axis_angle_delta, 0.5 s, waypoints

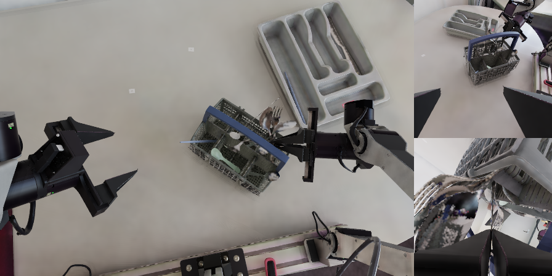R 263 -188 172, 28 94 -19, -90 18 -40, 2. L 273 125 293, 28 -65 -70, -92 -40 1, 87. Camera 151 -11 761, 25 -5 -97, -19 -98 0

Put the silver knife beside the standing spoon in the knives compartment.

right position: 0.3 -0.3 1.9; rotation: 0.46 0.83 0.31 2.8; gripper: 0.0
left position: 0.0 0.0 0.0; rotation: 0.01 0.19 0.98 0.1
